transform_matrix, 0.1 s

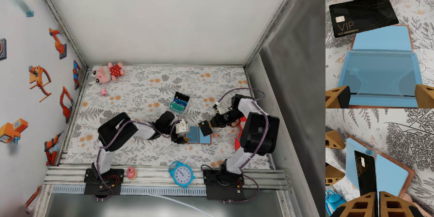R 262 -265 67, -9 61 -79, 19 -76 -62, 2. L 229 -133 28, 1 -87 -49, -100 -1 0, 66. Camera -118 -12 946, 48 2 -87, 2 -100 -1
right matrix: 0.977 0.194 -0.085 0.262 0.205 -0.764 0.612 -0.265 0.054 -0.616 -0.786 0.067; gripper: 0.002
left matrix: 0.009 -1.000 0.008 0.229 -0.491 -0.011 -0.871 -0.133 0.871 0.004 -0.491 0.028; gripper: 0.066

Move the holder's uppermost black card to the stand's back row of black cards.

right matrix: 0.924 0.322 -0.207 0.264 0.382 -0.790 0.479 -0.272 -0.009 -0.522 -0.853 0.080; gripper: 0.000
left matrix: -0.020 -1.000 0.024 0.232 -0.453 -0.012 -0.891 -0.134 0.891 -0.029 -0.453 0.053
